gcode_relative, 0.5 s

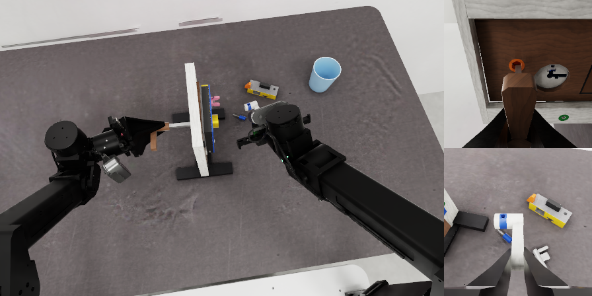R 444 -142 123, 76 13 -63, 19 -98 3, 10. L 434 99 172, 23 -97 -1, -1 1 -100, 17. Camera 149 -6 747, 35 -4 -94, -14 -99 -1

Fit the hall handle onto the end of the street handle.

T1 G91 G1 X-58.2 Y58.2 Z41.1 A2.1 B-7.5 C-9.4 S0.0
T2 G91 G1 X0.0 Y0.0 Z0.0 A0.0 B0.0 C0.0 S0.0
